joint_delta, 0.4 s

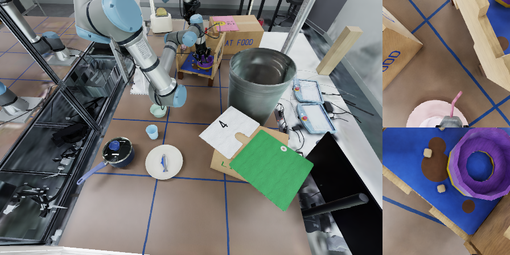R joints 29 -39 102 -105 100 -45, 444 -1 232, 20 5 -98, 88 42 21, 33. L joints -45 -83 -147 -74 -111 -16, 324 447 306, 11 13 -99, -62 -77 -17, 27. Camera 413 -1126 991, -3 57 -82, 100 5 0

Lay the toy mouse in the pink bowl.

R538603274611763302499 L591716650132542426473
